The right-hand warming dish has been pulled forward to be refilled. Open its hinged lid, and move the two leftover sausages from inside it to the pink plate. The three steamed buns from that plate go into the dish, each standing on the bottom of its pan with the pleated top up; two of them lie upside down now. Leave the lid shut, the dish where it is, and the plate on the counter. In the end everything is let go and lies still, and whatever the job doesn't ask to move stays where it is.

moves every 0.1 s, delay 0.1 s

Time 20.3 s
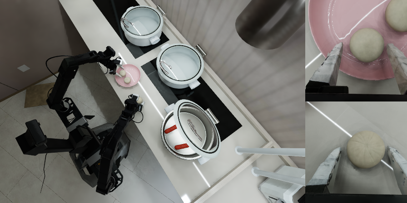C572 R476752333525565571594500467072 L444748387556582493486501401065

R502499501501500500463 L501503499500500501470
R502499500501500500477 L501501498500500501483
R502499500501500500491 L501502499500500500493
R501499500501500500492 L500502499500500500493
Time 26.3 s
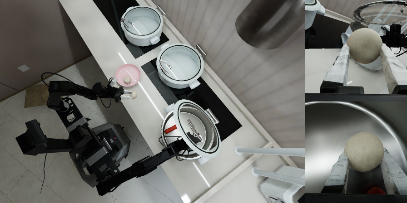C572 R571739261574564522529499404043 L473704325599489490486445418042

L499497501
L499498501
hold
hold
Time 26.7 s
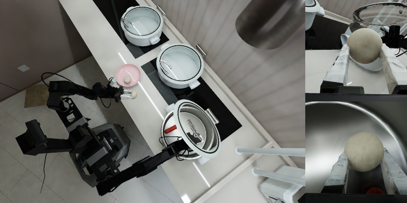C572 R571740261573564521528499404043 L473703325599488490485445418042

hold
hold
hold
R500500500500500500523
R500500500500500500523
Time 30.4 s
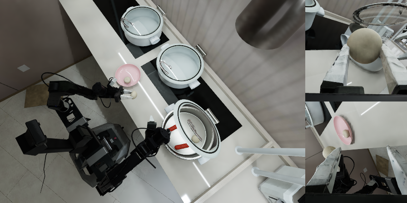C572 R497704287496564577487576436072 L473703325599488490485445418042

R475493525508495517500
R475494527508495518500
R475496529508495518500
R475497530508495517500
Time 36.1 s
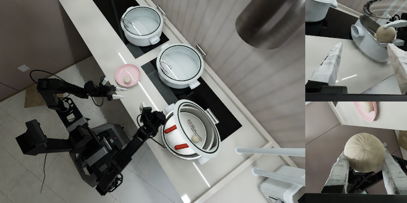C572 R486706310470545584478583448043 L460707330600501497498444417067

R527501472498503481490 L491508517502494512500
R527504473498503481490 L493508517501494512500
R528505474498503481490 L494506516501494511500
R528505475498503481490 L494506516502493511500
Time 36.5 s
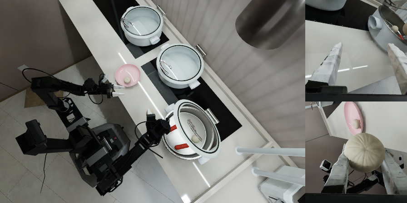C572 R496708299485553584501585447043 L457713336598519505515447416067

R529505477498503481490 L495507516502493512500
R529506478498503481490 L496507515502494512500
R529506481498503480490 L496507516502494512500
R529507482498503480490 L496508516501494512500
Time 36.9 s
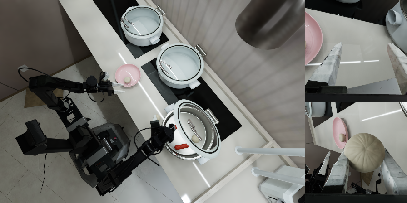C572 R507711291503557582522580444043 L455716342592535515531453417067

R529508484497502480490 L497508516501494512500
R530508485497502481490 L497509517502494512500
R531509487497503481490 L498512516502494512500
R531509488496503480490 L498514516501494513500
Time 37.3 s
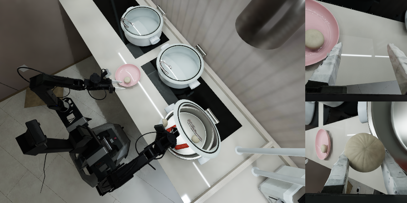C572 R519714285520557580543568440043 L453719348584549524545461420067

R530511492495502481490 L498514516501494513500
R531511494495501481490 L498514517501494513500
R532515497494501481490 L499515517501494513500
R533519499493501482490 L499515517501494513500
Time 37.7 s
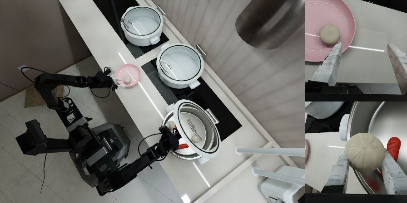C572 R530717283537554576559549436043 L452723354572562531558472423067

R531520504491500484490 L499516517501494513500
R531520506490500484490 L499517516501494513500
R529520512488499485490 L499518517501494513500
R525519515488499487490 L499518516501494513500
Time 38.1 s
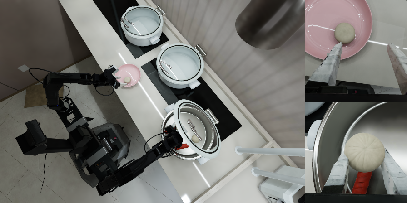C572 R543726283549554568568525431043 L451728361558572538567485428067

R514512514493498493490 L500514511501496508500
R509511513494498496490 L501514509500497506500
R509511511492499496490 L500514509500497507500
R509510513493499496490 L500514510500496507500
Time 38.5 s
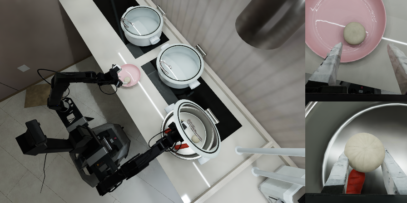C572 R549732287553558562571509430043 L451732365547577542572493431067

R506510512495498497490 L500513508500497505500
R505509508496499498490 L501511505500498504500
R504506505 L500509504
R503505505 L501508503
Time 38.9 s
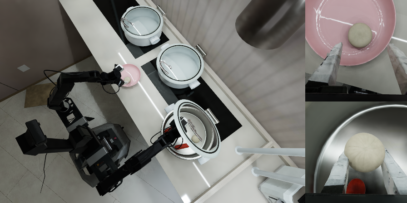C572 R551737291554561559572503431043 L451735367541580544574498433067

R502505505498500499490 L500508503
R502504505 L500507503500499502500
R502505506498499499490 L499508503
R502505504 L499508502
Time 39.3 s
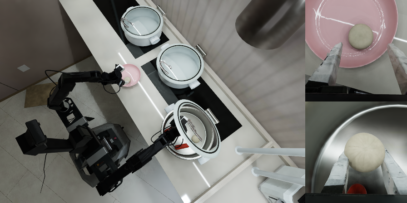C572 R552739292554561558573501431043 L451737368540580544575499434067

R502502502 L499505502
L499502501
R500498501 L499502501
R500498501 L499502501
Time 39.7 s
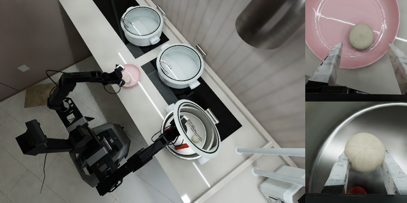C572 R552740293553562557573501432043 L451737368540580544575499434067

L499502501
L499502501
L500502501
hold
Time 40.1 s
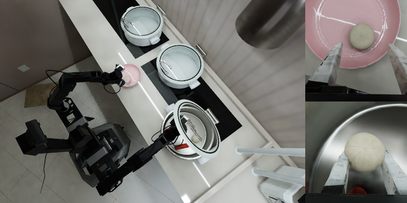C572 R553740293554562557573500431043 L451738369540580544575499434067

hold
hold
hold
hold
R500499500500500500523 L502511503
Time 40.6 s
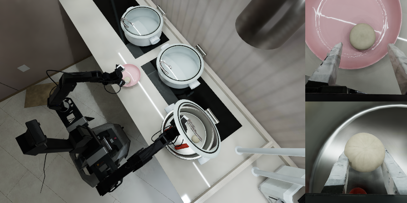C572 R553740293554562557573500431043 L451738369539581544575500434067

R500499500500500500523 L505521507
R500500500500500500515 L504528510
L504529510
R495492494501500502500 L503521506
